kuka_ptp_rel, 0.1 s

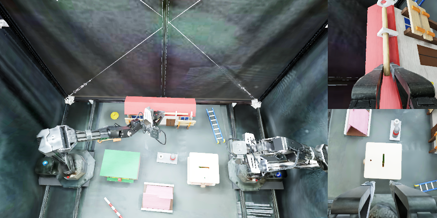R joints -2 -51 20 2 92 -1, -3 -301 341, 0 46 -89, 100 1 0, 20. L joints 23 4 28 -43 -19 104, 254 -3 209, 54 -78 -32, -49 1 -87, 9. Camera -216 4 1238, 43 -1 -90, 2 -100 2

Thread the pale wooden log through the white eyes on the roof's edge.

R: GRIP(20.8)
L: PTP_REL {A1 -0.07, A2 0.12, A3 -0.15, A4 -0.26, A5 -0.02, A6 0.23}
L: GRIP(0.0)
